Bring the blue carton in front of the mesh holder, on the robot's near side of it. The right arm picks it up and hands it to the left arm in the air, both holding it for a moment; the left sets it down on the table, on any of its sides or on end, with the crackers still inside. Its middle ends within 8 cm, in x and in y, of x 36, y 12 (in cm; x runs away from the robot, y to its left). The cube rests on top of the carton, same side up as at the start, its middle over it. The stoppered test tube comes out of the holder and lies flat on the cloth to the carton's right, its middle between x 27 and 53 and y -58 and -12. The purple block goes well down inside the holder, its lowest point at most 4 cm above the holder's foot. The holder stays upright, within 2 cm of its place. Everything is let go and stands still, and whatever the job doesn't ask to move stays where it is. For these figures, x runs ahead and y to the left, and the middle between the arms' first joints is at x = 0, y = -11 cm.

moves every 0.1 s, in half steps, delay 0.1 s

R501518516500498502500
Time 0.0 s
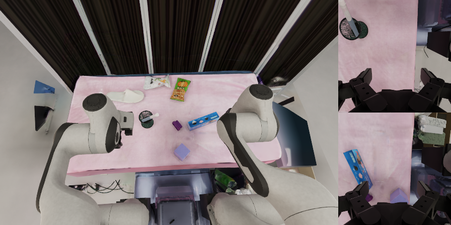C564 R572697320501600499503499400085e576612204 L446696316497600503503503400085e452614195

R501534530498494504500
R503568558499490510500
R502584576497486512500
R503594588497486514500
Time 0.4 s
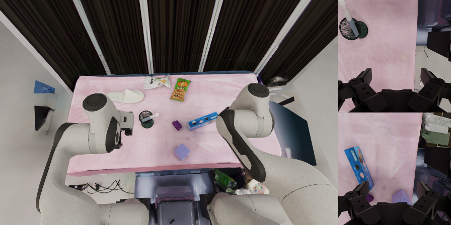C564 R572706327497600499508499400085e576609213 L446696316497600503503503400085e452614195

R501592588497486512500
R501590588499484514500
R503590584499484514500
R503594588499486514500
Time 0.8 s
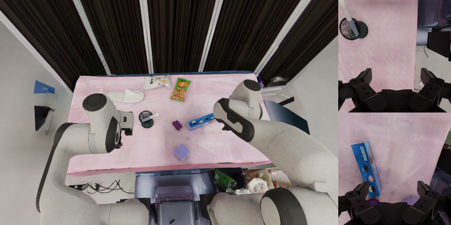C564 R573726344488599496520498402085e577606243 L446696316497600503503503400085e452614195

R503592588497486512500
R501590584497486514500
R503584584499486514500
R503564564499490510500
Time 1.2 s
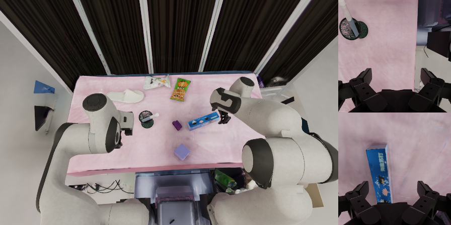C564 R574748363479597493531500405085e575613272 L446696316497600503503503400085e452614195

R502544544499492506500
R496514518
R499502506
hold
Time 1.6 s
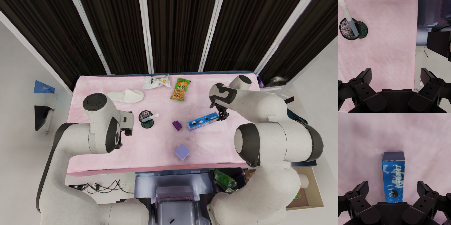C564 R574753369477597491534500406085e575619283 L446696316497600503503503400085e452614195

hold
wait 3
R492522497500500500485
R484544495500500500485
R480566496500500500488
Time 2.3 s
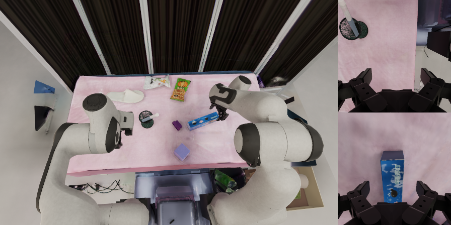C564 R573755368476597491534500406077e575619283 L446696316497600503503503400085e452614195

R482570498
R488550499
R492534501
R496514502502500500460
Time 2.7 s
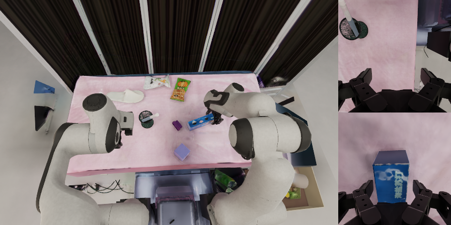C564 R570767367476597490535499406070e574624289 L446696316497600503503503400085e452614195

R500506504502500500460
R502502502500502500460
R500502502500502500460
R500502502500500500460
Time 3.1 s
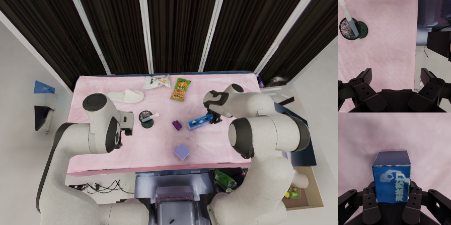C564 R570768367476597491534500406045e574625290 L446696316497600503503503400085e452614195

R498502502500500500460
R500502502500500500460
R500502502500500500460
R500478502
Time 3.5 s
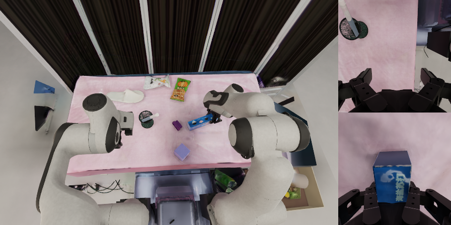C564 R569768367476597491534500406042e574624289 L446696316497600503503503400085e452614195

R500452500
R487410491500502500490
R474384480500504498490
R432416456500508498490
